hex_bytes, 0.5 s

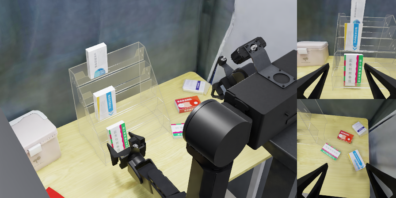R 287 1063 1242, -36 82 45, 78 0 63, 99. L -104 1131 1038, -57 -11 81, 82 -3 57, 89. Camera 1270, 0 67 74, 100 0 0

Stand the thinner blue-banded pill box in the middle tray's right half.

80080080080080080002591C56271683473180517E
